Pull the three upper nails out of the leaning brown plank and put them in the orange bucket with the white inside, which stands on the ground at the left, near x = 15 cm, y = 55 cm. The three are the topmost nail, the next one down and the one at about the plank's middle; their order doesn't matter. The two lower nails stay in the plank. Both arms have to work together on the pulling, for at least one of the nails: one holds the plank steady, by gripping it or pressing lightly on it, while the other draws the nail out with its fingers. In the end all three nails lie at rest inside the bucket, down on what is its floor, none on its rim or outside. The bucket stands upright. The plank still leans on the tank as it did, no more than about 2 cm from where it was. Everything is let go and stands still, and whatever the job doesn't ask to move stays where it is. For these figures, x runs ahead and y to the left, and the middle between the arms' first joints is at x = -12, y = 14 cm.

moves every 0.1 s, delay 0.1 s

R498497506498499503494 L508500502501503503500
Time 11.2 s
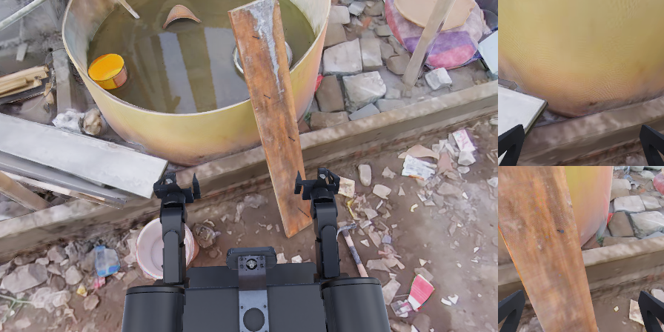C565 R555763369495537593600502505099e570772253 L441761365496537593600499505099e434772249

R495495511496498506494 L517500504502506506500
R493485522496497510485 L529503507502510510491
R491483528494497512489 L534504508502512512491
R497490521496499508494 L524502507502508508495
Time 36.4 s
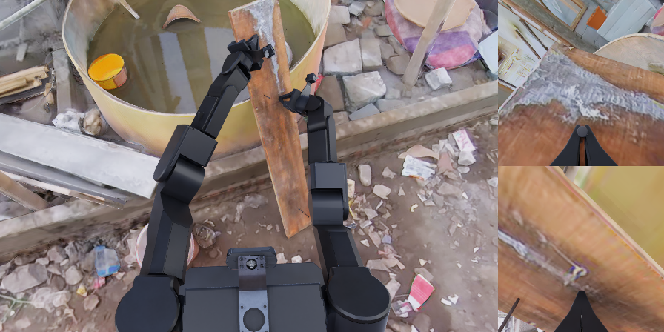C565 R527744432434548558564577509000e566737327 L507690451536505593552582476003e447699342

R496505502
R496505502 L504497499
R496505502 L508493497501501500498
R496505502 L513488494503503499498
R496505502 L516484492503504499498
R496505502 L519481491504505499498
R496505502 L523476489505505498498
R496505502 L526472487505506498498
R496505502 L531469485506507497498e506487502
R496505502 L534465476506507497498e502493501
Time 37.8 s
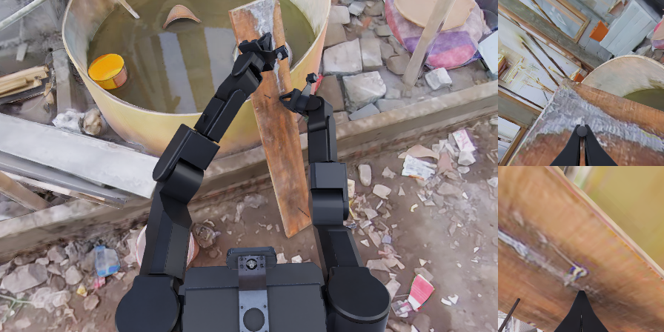C565 R528744432434548558564577509000e566737328 L519678437541498591552583478003e445701341

R494504501 L488518468498499500497
R494505501 L490511465498499500497
R494505501 L497502458500501499497
R495505501 L498503460
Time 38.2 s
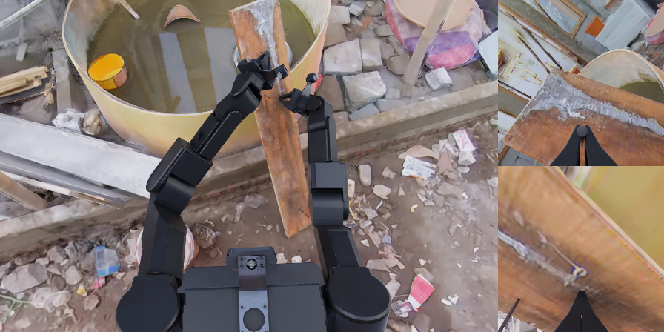C565 R528744432434548558564577509000e566737328 L515685427537503593552582477003e439711338

R495505501 L496506466500501499497
R495505501 L495507473
R495505501 L497504478500501500497
R495505501 L497503483
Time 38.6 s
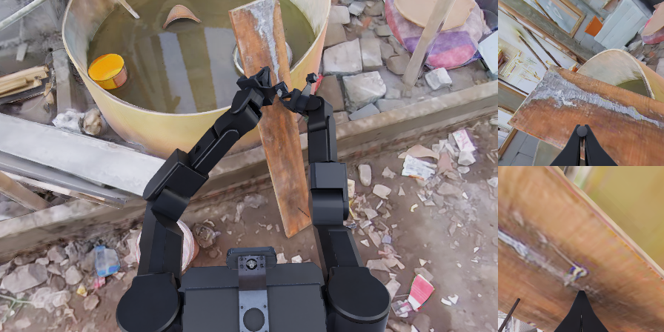C565 R528744432434548558564577509000e566737328 L514687415537503593552582477003e435718335

R495505501 L497504486499500500497
R495505501 L496506488
R495505501 L498505489
R495505501 L497505490
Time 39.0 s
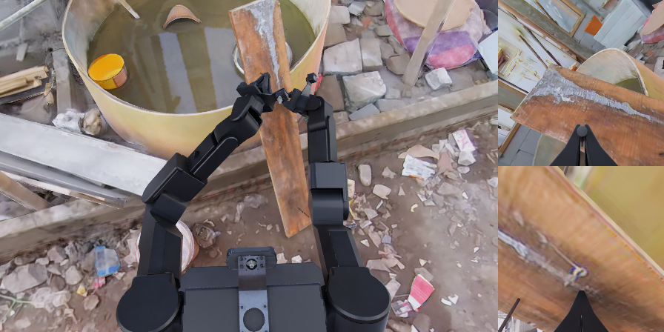C565 R528744432434548558564577509000e566737328 L514687411536503593552582477003e434720333

R495505501 L496505491
R495505501 L496505490
R495505501 L497505492499500500497
R495505501 L497503495
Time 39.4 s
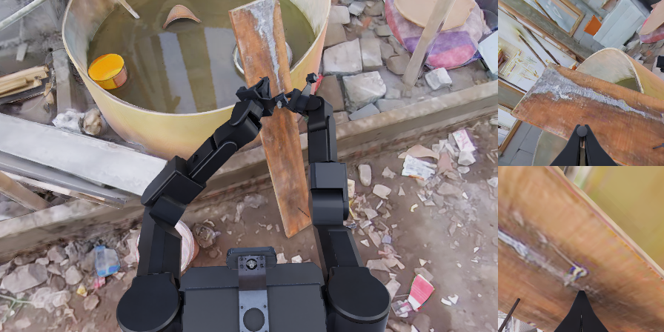C565 R528744432434548558564577509000e566737328 L514688408536504593552582477003e433721332

R495505501 L498503497
R495505501 L498502498
R495505501 L498503498
R495505501 L498503498
R495505501 L498503499
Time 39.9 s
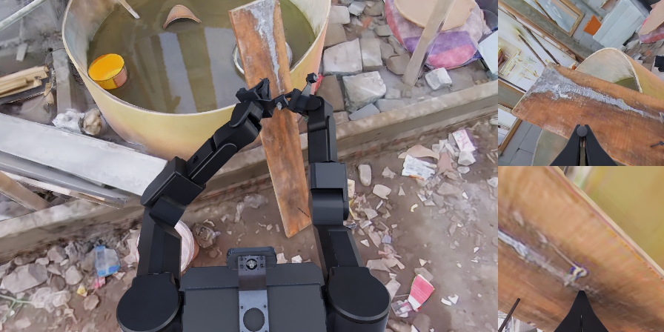C565 R528744432434548558564577509000e566737328 L513689407536504593552582476003e433722332

R494505501 L499502500
R495505501
R495505501
R494505501
R495505501 L497506501498499500498e498502498
R494505501 L487525505494498500497e493511493
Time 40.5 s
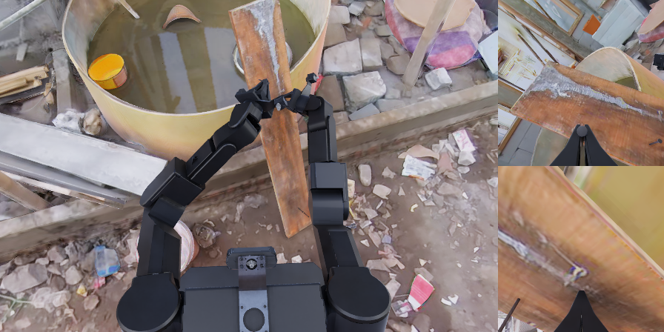C565 R528744432434548558564577509000e566737328 L513689407536505593552582476003e432723331

R495505501 L473554509488496499497e486524483
R494505501 L456585511481492499497e478536473
R495505501 L442608508476489499497e473543463
R494505501 L432625499473487499497e469545454
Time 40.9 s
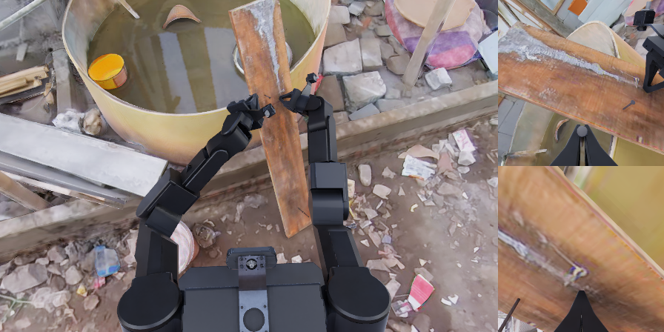C565 R528744432434548558564577509000e566737328 L503712408532521592555575464003e426732324

R495505501 L422638485470485499497e466545444
R494505501 L448589487481490501498e478527463
R495505501 L444590476480490501498e478524459
R495505501 L434600459477488500498e473523449
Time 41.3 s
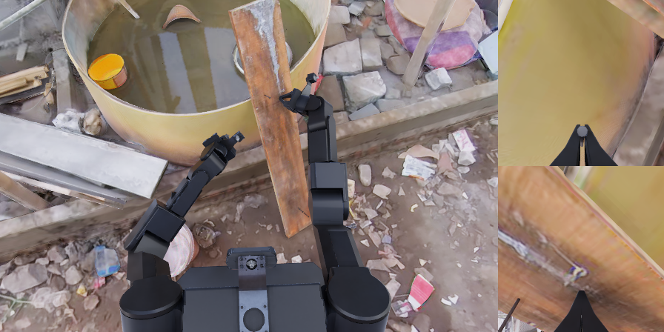C565 R528744432434548558564577509000e566737328 L479759401518552583562559449003e415747304

R495505501 L444584464481490501498e478519456
R495505501 L433602445476489504498e474516447
R495505501 L433592434476487501498e474511445
R495505501 L415603408473485504498e468508431
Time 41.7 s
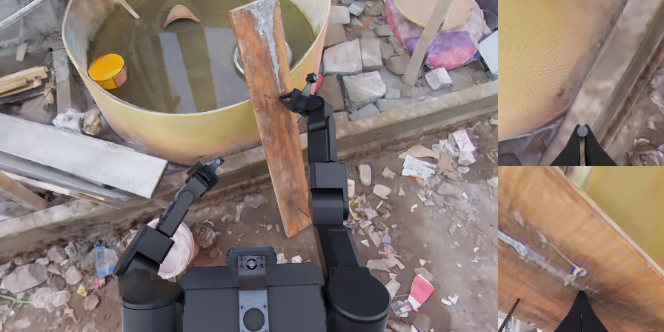C565 R528744432434548558564577509000e566737328 L458793382509574567570543443003e407753287

R495505501 L437575431480490505498e476503451
R495505501 L445558435482491504498e482498459
R495505501 L450542438485490502498e483495462
R495505501 L435551414481489505498e478490451
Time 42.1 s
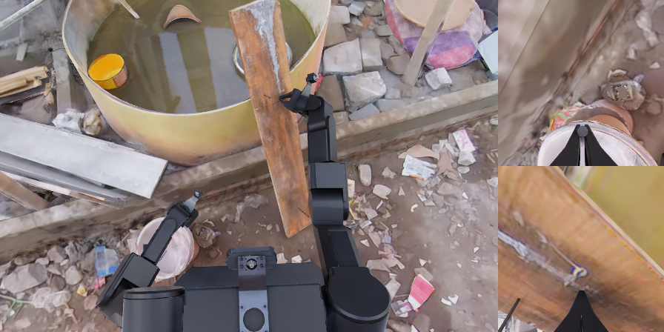C565 R528744432434548558564577509000e566737328 L436822352499590543577528443003e399754266

R495505501 L437551409480491507498e478488453
R495505501 L456530438486493505498e487490470
R495505501 L475510473494495502498e493494486
R495505501 L487501495e497497496
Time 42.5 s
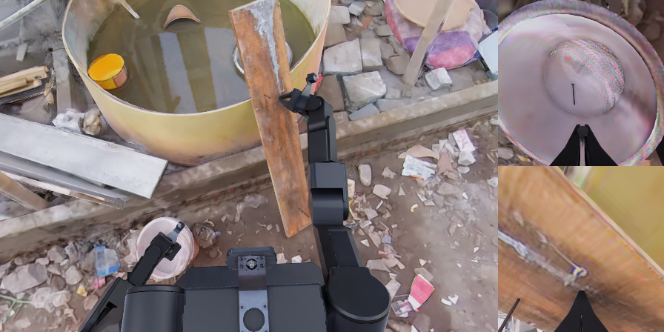C565 R528744432434548558564577509000e566737328 L417838320490598520581519445003e392751251

R495505501 L494500502
R495505501 L497500501
R495505501 L497500502
R495505501 L497500502
R495505501 L497500502
R495505501 L498500501
R495505501 L498501501
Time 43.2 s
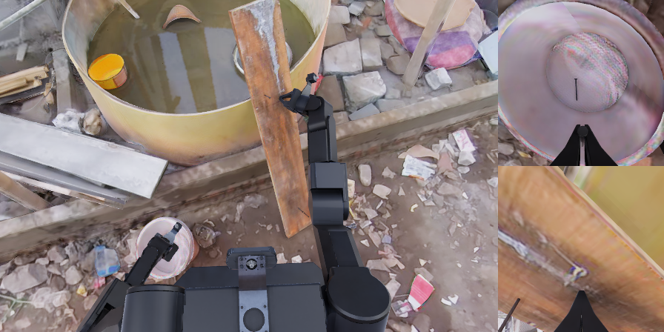C565 R528744432434548558564577509000e566737328 L415838319489598519582520446003e392750250

R495505501
R495505501
R495505501
R495505501
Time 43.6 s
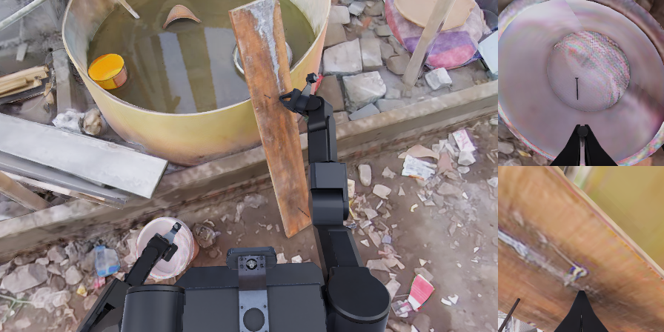C565 R528744432434548558564577509000e566737327 L415838319489598519582520446003e392750250

R495505501
R498501495 L495506502
R501498490 L489512503501498499498
R504497485 L479520504500496500498
R507500483 L474524506500495500498
R506503488 L482518505499496500498
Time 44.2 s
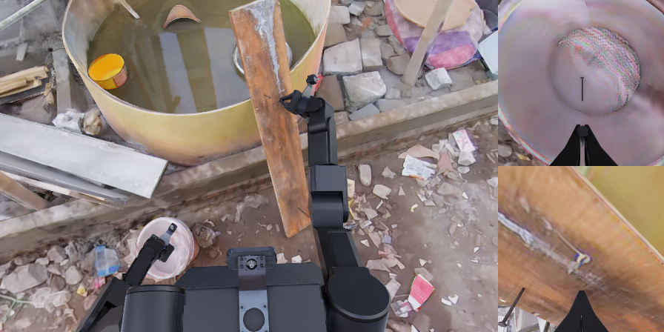C565 R528744428434549557564577508000e567739326 L409843320489597521583520449003e392750251

R505507490 L487522502499496500498
R506509491 L489528504500496498498
R507511490 L489529502499497499498
R508515490 L490531501
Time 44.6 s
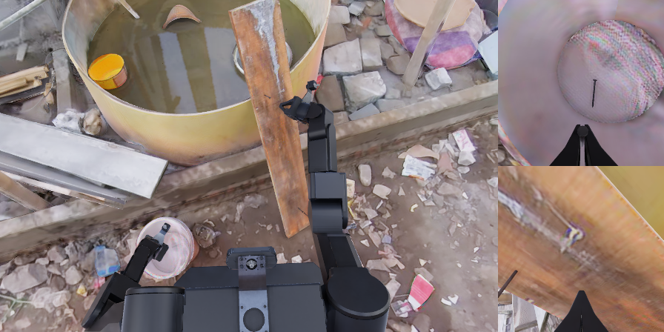C565 R528747425434549557564577508000e567744322 L402852322490597521587519454003e394752256

R509513490501500501500 L494535498498499501498
R510511491 L499534497497499501498
R511513492 L502529497
R509510494 L501525497
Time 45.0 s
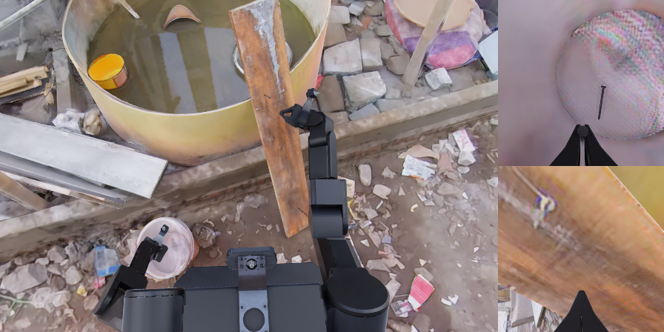C565 R529752421433549556563577509000e567747318 L399863323489597521587519455003e399755264

R508508494 L501522497
R508507495 L503518498
R509505496 L503513498
R508504498 L502510499
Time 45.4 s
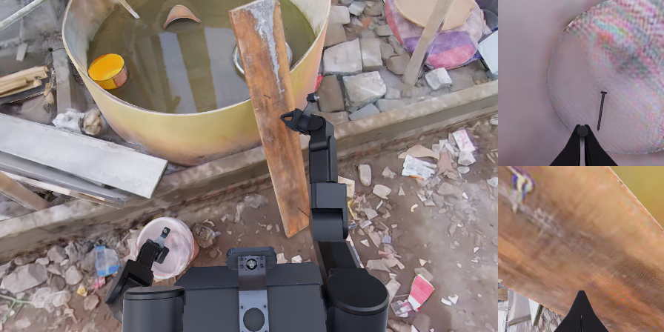C565 R529756419433549556563577509000e568749316 L399870322489597520588519456003e404757271

R506504500 L503509500
R505505501 L504509501
R505507501 L506509501
R504509500 L505509501
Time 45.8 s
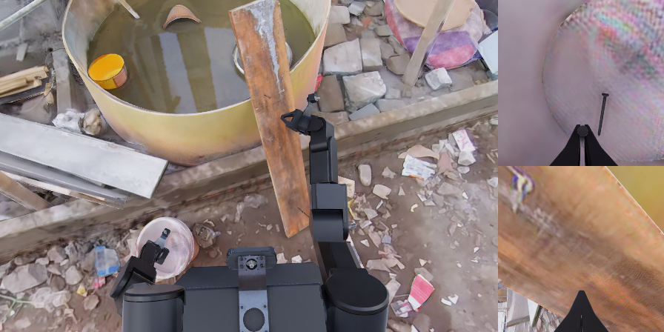C565 R529756420433548557563577510000e568749316 L398873322489597520588519456003e407758275

R504509500 L504508500
R504507500 L503505500499501500522
R504506500 L504502500499501500522
R504505500 L504501501500501500517
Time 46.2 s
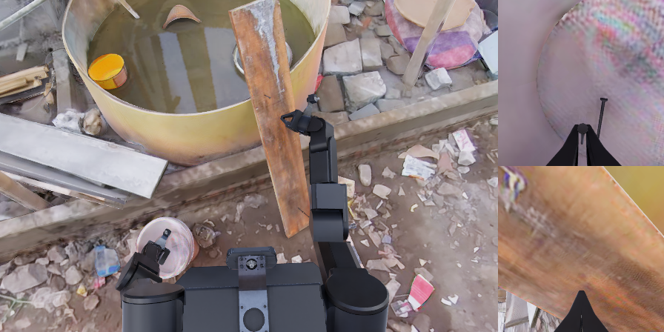C565 R529757420433548557563577510000e568749316 L398875321489597520588519456014e410758280

R504504500 L505500502
R504504500 L505500502
R504503500 L505500502
R504502499 L504500502
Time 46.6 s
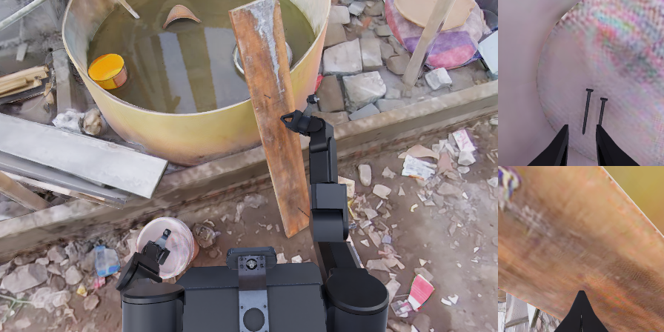C565 R530758420433548557563577510000e568749316 L398875322489597520588519456023e410758280

R503501500 L504500501
R501502499 L503501501
R500501499 L503501500
L501501498
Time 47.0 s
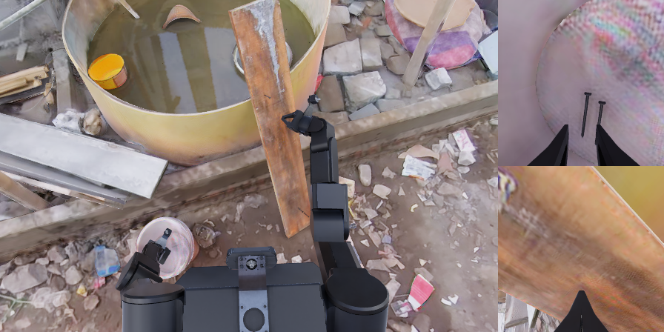C565 R530758420433548557563577509000e568749316 L400875322489597521587519455023e410758280

hold
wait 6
L499489500
L499477500
L500458503
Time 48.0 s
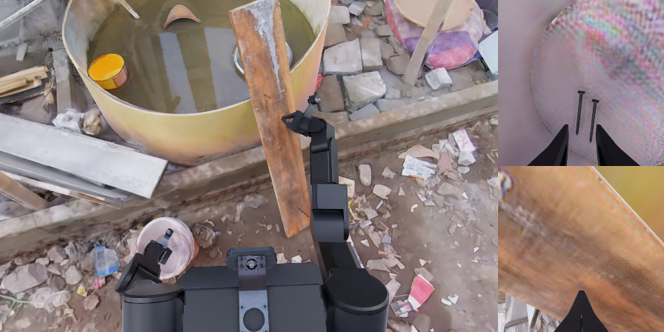C565 R530758420433548557563577509000e568750315 L401874321489598518587518455023e408758276

L498445508503501500500
L510437514505503499500
L523435515506505498500
L534440510505506498500
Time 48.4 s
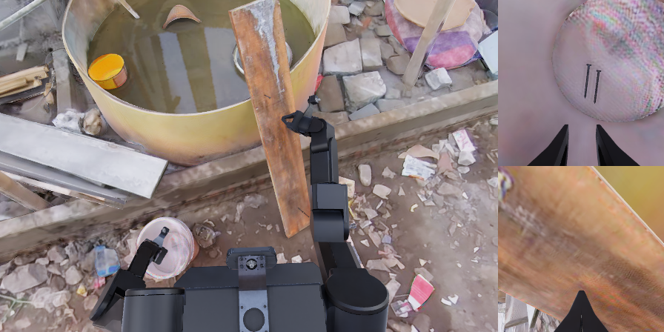C565 R530758420433548557563577509000e568750315 L401856319487598516587519454023e396754258

L537445504504507498500
L542448507505508498500
L542449510506508499500
L543452518508509499500
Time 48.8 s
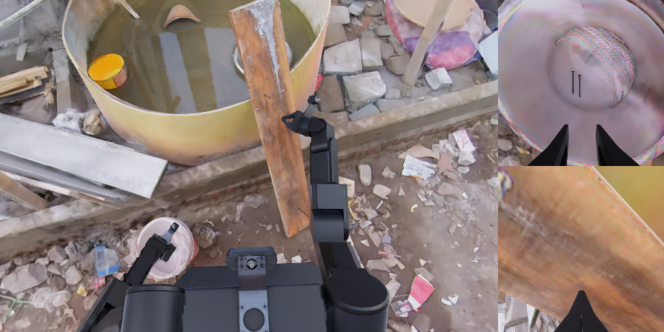C565 R530758420433548557563577509000e568750315 L414837320488598519583520448023e392750250

L543454522509510499500
L543458525510510499500
L546459530511510498500
L547458535512510498500
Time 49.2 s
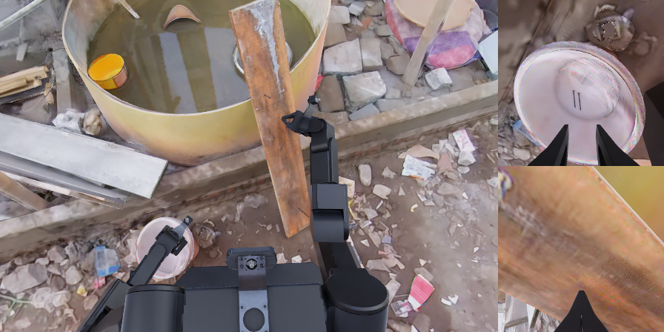C565 R530758420433548557563577509000e568750315 L428822326490595529576526441023e392750250

L549458535512510498500
L547459533512510497500
L544459534512511498500
L541459535512511498500
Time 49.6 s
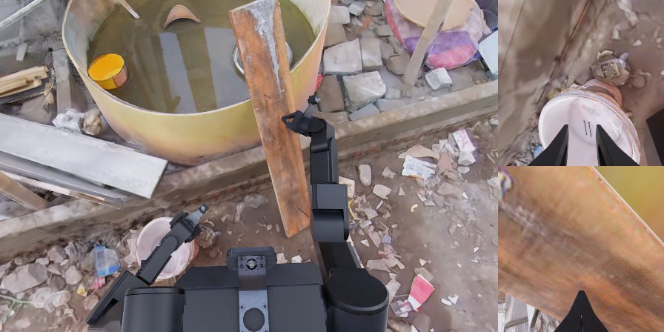C565 R530758420433548557563577509000e568750315 L444808339495590543568535436023e396753258

L541458537512510498500
L539459537512510499500
L540459537512511499500
L537459537512510499500
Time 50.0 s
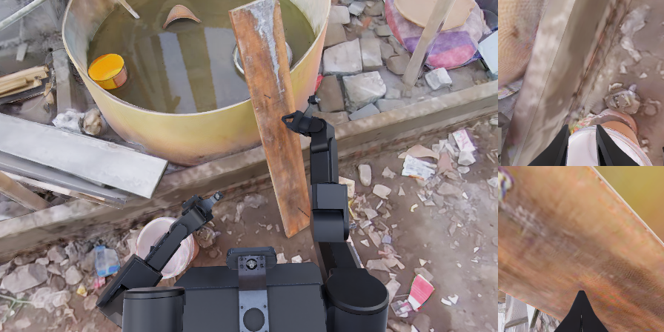C565 R530758420433548557563577509000e568750315 L457794352502583556559544432023e400755270

L536458538512510498500
L536459537512510499500
L535460538511510500500
L534463537510510499500
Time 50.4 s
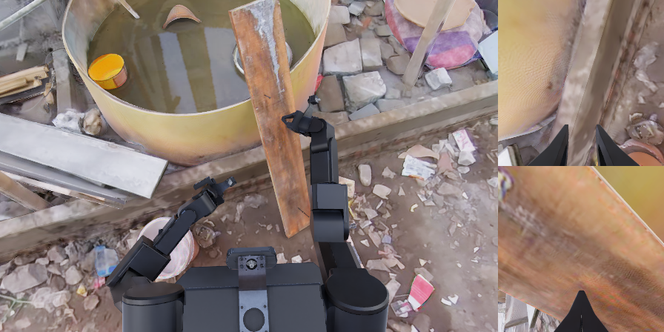C565 R530758420433548557563577509000e568750315 L470779366511573567549555432023e405754283

L533463538511510499500
L531464538511509500500
L533464537510509500500
L533462538511509500500
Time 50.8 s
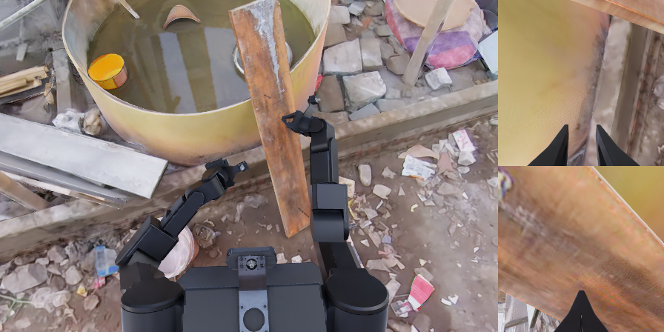C565 R530758420433548557563577509000e568750315 L483765381522562575540564435023e411749298

L533462538511510501500
L531464537510510501500
L531464538510509501500
L531464537510508500500
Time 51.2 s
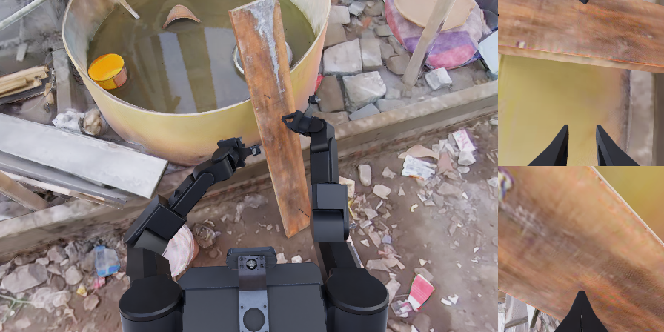C565 R530758420433548557563577509000e568750315 L496748397534549580530575441023e418741313

L532465537510509500500
L531466536510509501500
L528468536509508502500
L523474529507506501500
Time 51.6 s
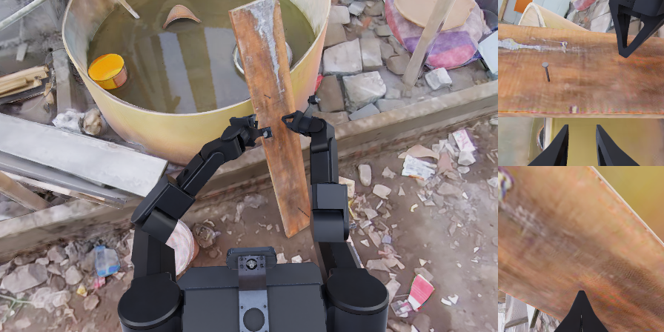C565 R530758420433548557563577509000e568750315 L507736409544538581523582449023e425732323

L517480523505504501500
L508492512
L502499506
L501499502
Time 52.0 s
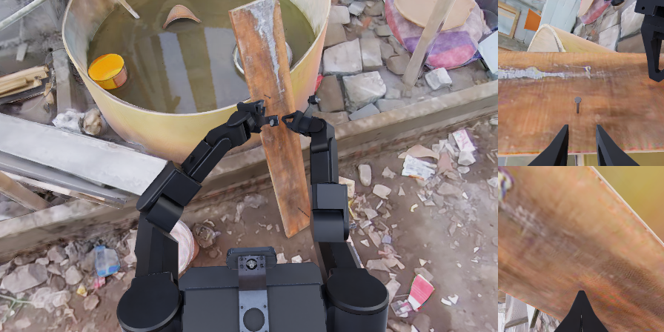C565 R530758420433548557563577509000e568750315 L512730416548534581520585452023e429725329

L501499502
L502498501
L502498501
L502497501
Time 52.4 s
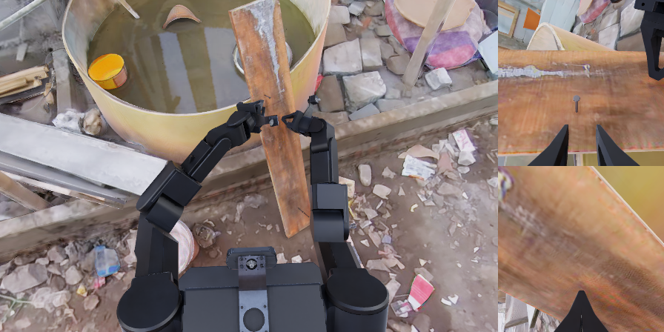C565 R530758420433548557563577509000e568750315 L512730416548534581520585452023e429725329

L501497501
L501498501
hold
hold
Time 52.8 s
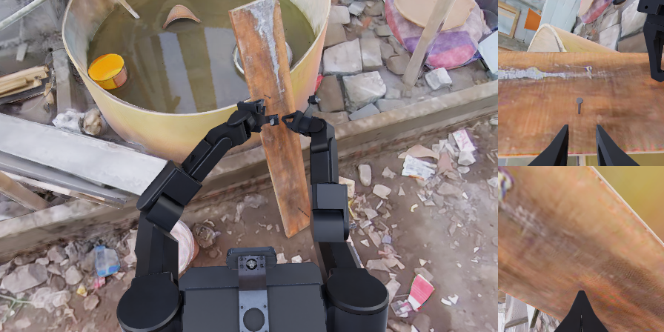C565 R530758420433548557563577509000e568750315 L513729416548534581520586452023e430725330

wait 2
R499501502
R498502503
R497503504
R497503505
R497503506
R496501507
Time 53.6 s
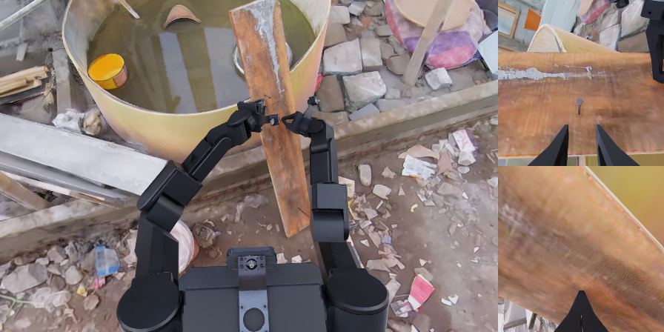C565 R530760420433548557563577508000e568749316 L513729416548534581520586452023e430725330

R495498508
R496496508
R496497507
R496498507
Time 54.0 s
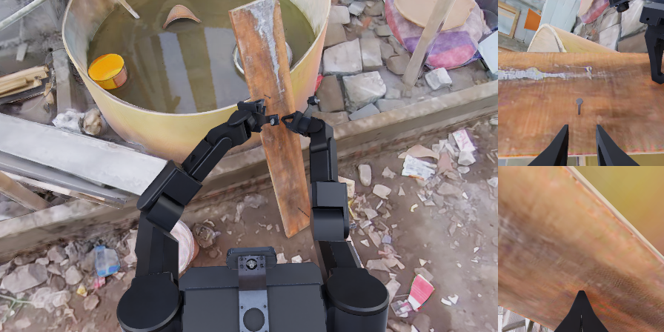C565 R530762422433548557563577508000e568749317 L513729416548534581520586452023e430725330

R500500500
hold
hold
R499498501
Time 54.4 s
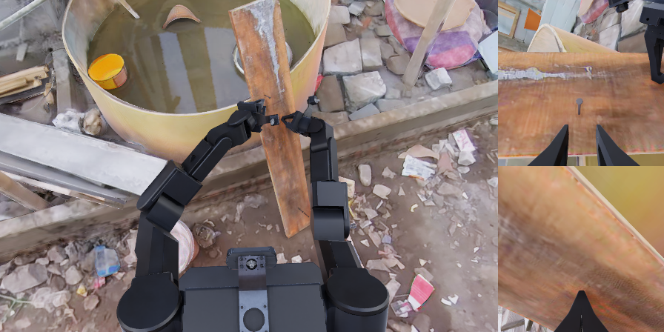C565 R530762422433548557563577509000e569748317 L513729416548534581520586452023e430725330

R498499502 L503502505
R498500503 L507504511
R498500504 L510507517
R497502504 L510508519
R497502504 L507509518
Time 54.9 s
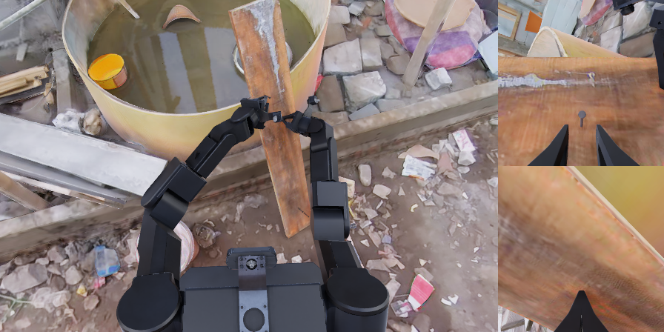C565 R531762422433548557563577509000e569748317 L516730421549533581520586453023e434723332

R497502504 L506509517
R497502504 L503506510499499500477
R497502504 L500504504499499500477
R497502504 L498502501500499500489
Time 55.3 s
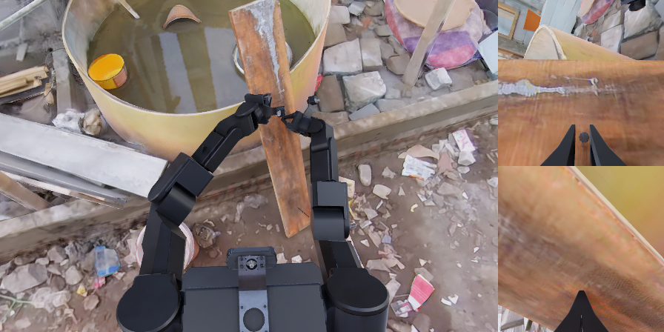C565 R531762422433548557563577510000e569748317 L519732426549534581520586452003e439720334

R497502504 L498502501
R497502504 L498502501
R497502504 L498502501
R497502504 L502499499500501499497
R497502504 L505496497
R497502504 L509492495501502498497
R497502504 L513489493502504497497
R497502504 L516486491502504497497
R497502504 L520483489502505496497
R497502504 L524480486503506496497
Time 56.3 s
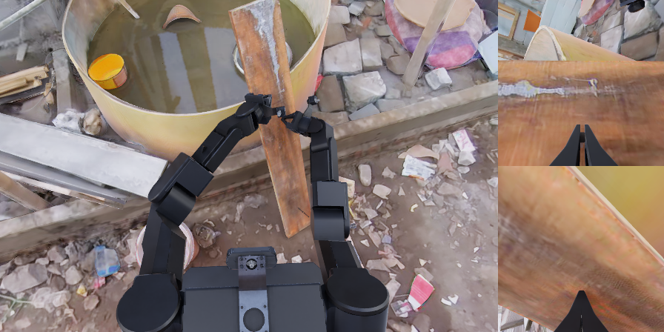C565 R531762422433548557563577510000e569748317 L519732426549533581520586453003e439720334

R497502504 L528476485504507495497
R497502504 L529473476503507496497
R497502504 L530470467503506496497
R497502503 L521476458503505496497
R497502503 L502492458500501498497
R497502503 L487509467
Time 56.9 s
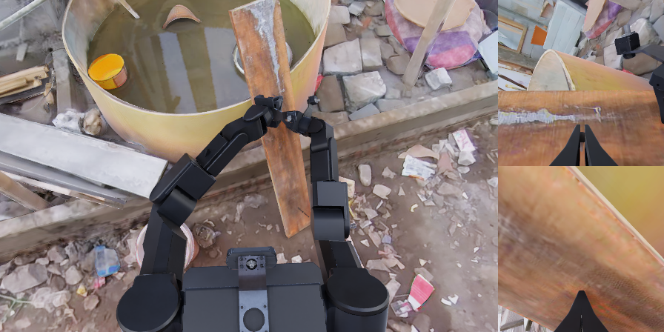C565 R531762422433548557563577510000e569748317 L528723415554529579519587455003e439722333

R497502503 L479511474498498500497
R497502503 L480505477
R497502503 L486501476500499499497
R497502503 L488503480
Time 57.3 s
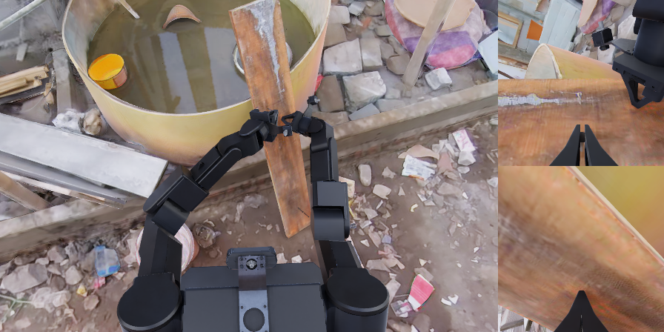C565 R531762422433548557563577510000e569748317 L523727405551532580519587454003e433729328

R497502503 L489503485
R497502503 L489503489499499500497
R497502503 L490503491
R497502503 L492503490
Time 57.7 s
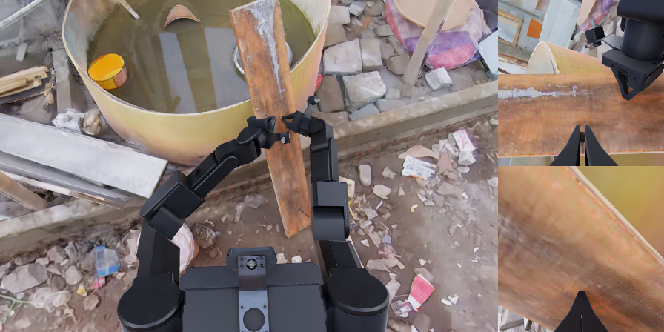C565 R531762422433548557563577510000e569748317 L520727400550532581519587454003e430732326

R497502503 L491504491498499499497
R497502503 L489505492
R497502503 L490504492
R497502503 L491504493
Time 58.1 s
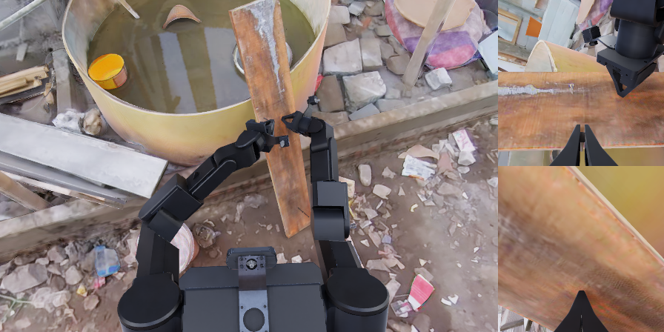C565 R531762422433548557563577510000e569748317 L519728397549532581519586454003e429733324

R497502503 L493504495
R497502503 L494503498
R497502503 L494502499
R497502503 L494503499
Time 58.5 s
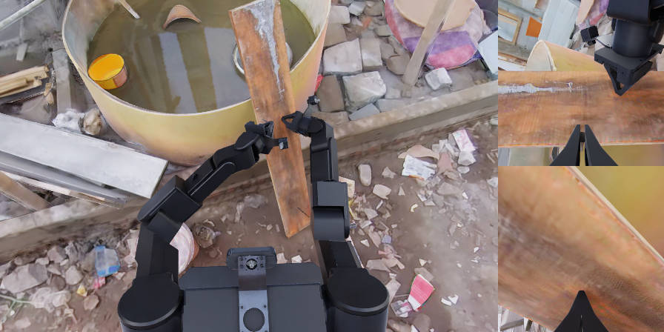C565 R531762422433548557563577510000e569748317 L519728396550532581520586453003e428734324

R497502503 L495503499
R497502503 L497502499
R497502503
R497502503
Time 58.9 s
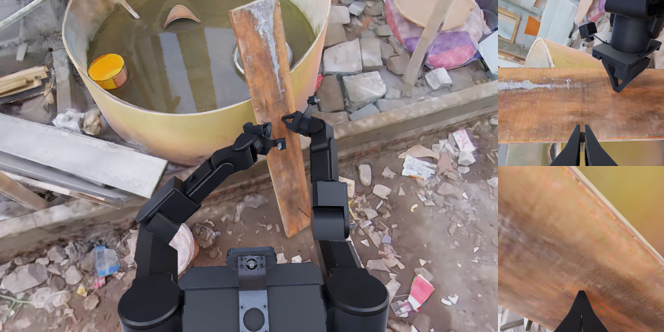C565 R531762422433548557563577510000e569748317 L517729396549533581520586453003e427734323

R497502503
R497502503
R497502503
R497502503 L496507500498498500497e499503498
R497502503 L482526502493495499497e492511489
R497502503 L463556501486491498497e483523475
R497502503 L441588497478485497497e474533460
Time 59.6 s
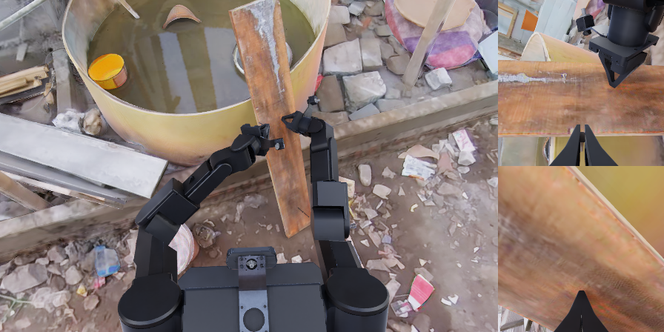C565 R531762422433548557563577510000e569748317 L514733396547536580523583449003e425737319

R497502503 L423613488472480497497e468537447
R497502503 L409627474469476498497e464536437
R497502503 L439582480481485500497e477521459
R497502503 L434583468480484502497e476517455
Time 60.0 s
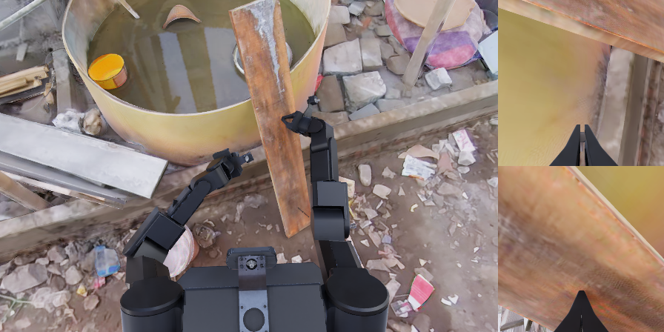C565 R531762422433548557563577510000e569748317 L485774387530562573543559432003e414750300

R497502503 L420589452476478500497e473515444
R497502503 L435574457481484501497e477511454
R497502503 L421589437477483505497e472506446
R497502503 L418577428478479503497e473501445
